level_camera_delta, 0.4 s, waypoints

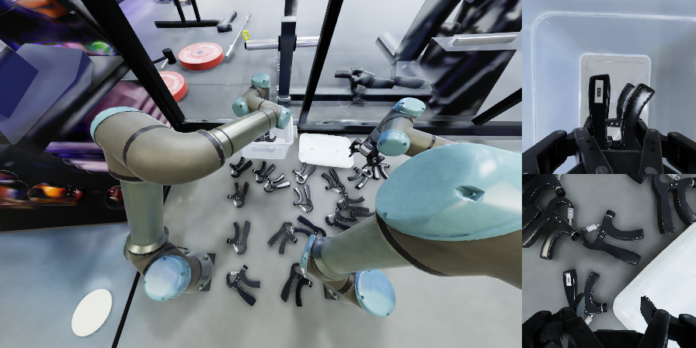R 467 631 409, 0 100 0, -57 0 82, 77. L -10 644 604, 0 100 0, 5 0 100, 59. Camera 763, -3 88 48, 100 3 0

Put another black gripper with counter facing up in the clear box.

R572575470500488500501 L500565500500500500459
